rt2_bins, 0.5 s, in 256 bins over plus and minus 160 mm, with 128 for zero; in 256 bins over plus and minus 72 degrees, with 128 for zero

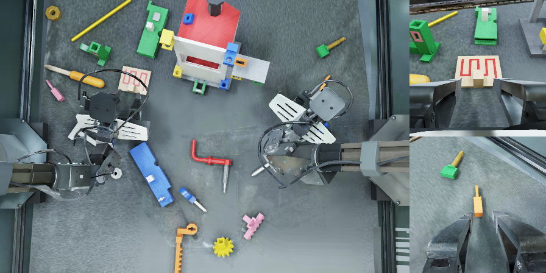R 146 -255 38, 65 -56 -51, -65 -76 0, 23. L 156 185 29, 84 -17 -51, -21 -98 -2, 38. Camera 2 -2 719, 8 1 -100, -1 -100 -1

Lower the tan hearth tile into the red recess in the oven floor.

0 128 128 128 128 128 128 154 133 128 125 128 128 128 93
